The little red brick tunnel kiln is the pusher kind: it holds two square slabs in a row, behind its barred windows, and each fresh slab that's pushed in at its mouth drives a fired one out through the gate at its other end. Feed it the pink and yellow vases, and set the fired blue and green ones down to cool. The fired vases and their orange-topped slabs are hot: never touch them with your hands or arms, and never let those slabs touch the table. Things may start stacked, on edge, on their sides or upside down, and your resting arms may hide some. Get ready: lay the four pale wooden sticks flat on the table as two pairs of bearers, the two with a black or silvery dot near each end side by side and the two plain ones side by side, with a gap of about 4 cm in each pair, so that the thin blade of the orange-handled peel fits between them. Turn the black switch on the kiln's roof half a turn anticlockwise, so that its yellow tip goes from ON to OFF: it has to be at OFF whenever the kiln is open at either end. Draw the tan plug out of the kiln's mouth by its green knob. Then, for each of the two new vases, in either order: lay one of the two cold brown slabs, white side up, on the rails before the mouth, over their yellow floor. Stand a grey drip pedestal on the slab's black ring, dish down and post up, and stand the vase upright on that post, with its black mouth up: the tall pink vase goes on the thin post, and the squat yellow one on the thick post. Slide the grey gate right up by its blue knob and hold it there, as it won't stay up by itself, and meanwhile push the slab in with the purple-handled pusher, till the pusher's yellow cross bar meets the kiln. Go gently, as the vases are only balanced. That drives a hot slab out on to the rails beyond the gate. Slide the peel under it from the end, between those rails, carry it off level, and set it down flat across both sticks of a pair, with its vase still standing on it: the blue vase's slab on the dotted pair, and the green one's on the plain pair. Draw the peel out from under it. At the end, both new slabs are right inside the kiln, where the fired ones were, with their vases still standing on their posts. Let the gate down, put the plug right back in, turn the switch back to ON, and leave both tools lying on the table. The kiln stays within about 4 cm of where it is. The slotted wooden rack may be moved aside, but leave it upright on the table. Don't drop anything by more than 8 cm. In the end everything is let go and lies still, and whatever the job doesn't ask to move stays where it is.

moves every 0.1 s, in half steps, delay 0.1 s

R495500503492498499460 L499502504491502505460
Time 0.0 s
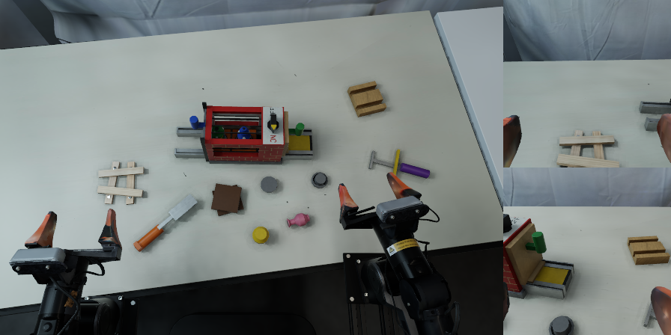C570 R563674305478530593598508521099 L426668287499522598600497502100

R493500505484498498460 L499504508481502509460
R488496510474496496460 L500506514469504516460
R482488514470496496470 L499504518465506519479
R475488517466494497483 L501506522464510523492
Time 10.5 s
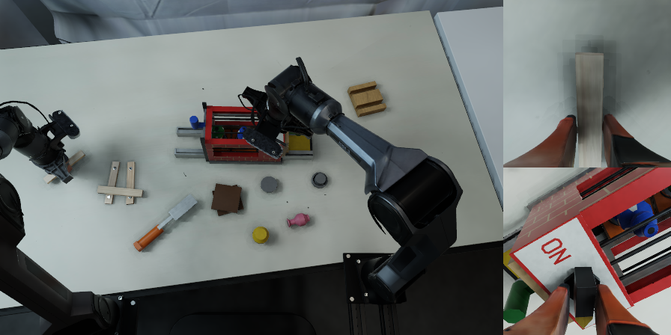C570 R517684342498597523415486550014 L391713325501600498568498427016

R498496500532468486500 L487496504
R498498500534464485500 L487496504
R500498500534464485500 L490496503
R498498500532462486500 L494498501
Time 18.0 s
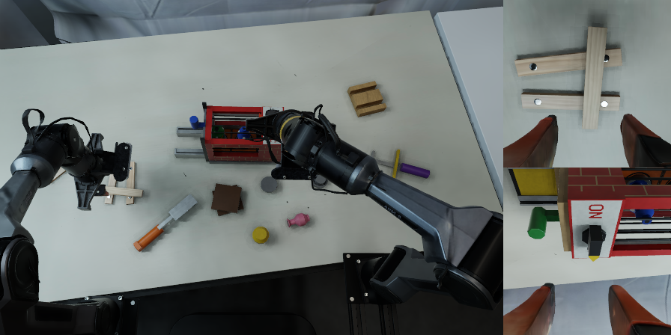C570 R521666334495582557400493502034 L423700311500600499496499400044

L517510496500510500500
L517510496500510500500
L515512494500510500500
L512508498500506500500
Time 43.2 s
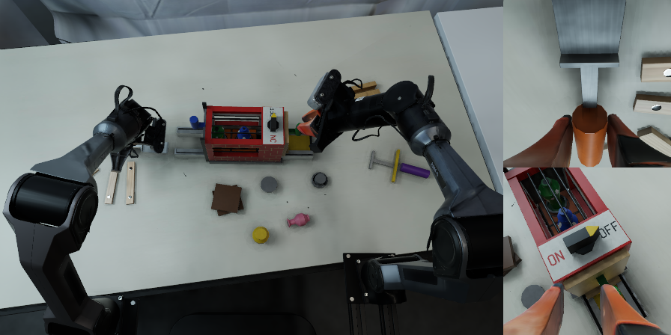C570 R533673337440576523549513586022 L422710339455589512493510401022

R531536506506490485500 L469514490478492511490
R523536505504492488500 L476510486485494508490
R517538506501494490500 L482508487491496507490
R516540504499494490500 L484508488493496505490
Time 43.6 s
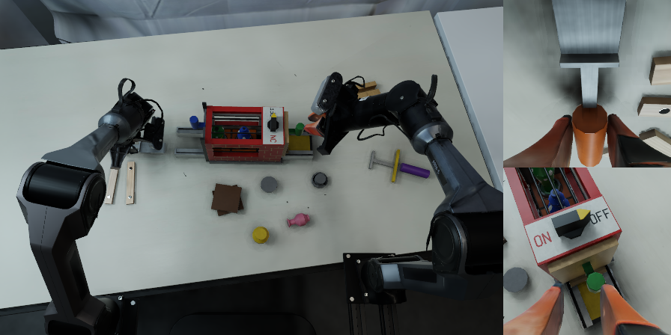C570 R536675338443579524543504590022 L420713339452588504496502400022

R516540504499496490500 L483508490493496505490
R514540502499496490500 L483508490493498505490
R512540502499494492500 L485510492495498505490
R510536501499496492500 L485506492495498505490
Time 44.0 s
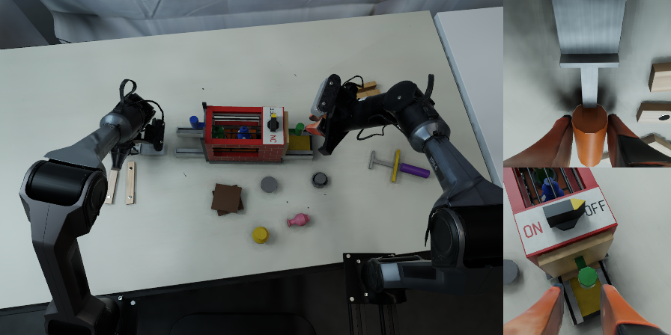C570 R537678339445580524541500591022 L419714339452587503496501400022

R508532497497498494500 L485506492495496505490
R506526497 L485506492495498505490
R507524495 L485506492495498505490
R507524495 L485506492495498505490
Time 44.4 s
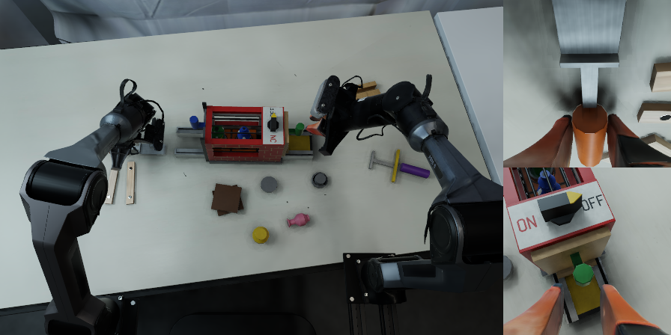C570 R538679340446581525540498592022 L419715339451587503496501400022

R507524495 L485506492495498505490
R505520497 L487504492495498503490
R503512496 L489504490
R502504498 L491504491
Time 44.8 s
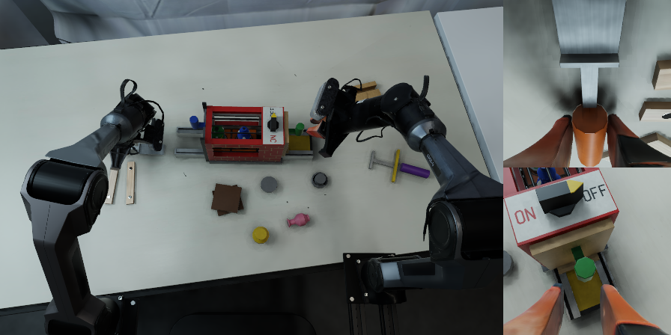C570 R539682339447582523540500592022 L418715339450587502496500400022

L493504491
L495504493
L497502494
L499502494
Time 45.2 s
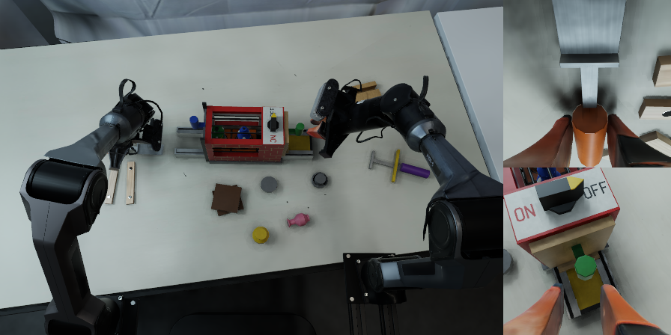C570 R539682339448582523540500592022 L418715339450586502496500400022

L501502494
L501502496
L501502496
L501502496
L501502496
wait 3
R500500500500500500522 L500502498500500500523
R500500500500500500522 L500500498500500500523
